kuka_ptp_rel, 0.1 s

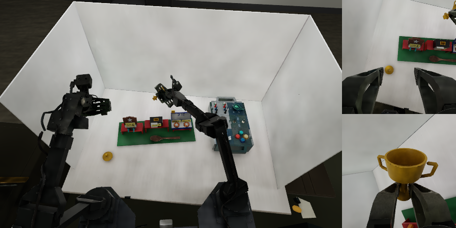R joints 24 43 -22 18 24 55, 606 24 153, 59 42 -68, -44 -54 -72, 15. L joints -11 -28 10 8 81 -16, 297 262 434, 45 5 -89, 9 -100 -1, 50. Camera -167 -8 1059, 57 -4 -82, -6 -100 1

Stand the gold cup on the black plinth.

R: PTP_REL {A1 1.21, A2 -1.14, A3 2.14, A4 0.39, A5 -2.97, A6 -3.12}
R: GRIP(0.0)
L: GRIP(50.4)
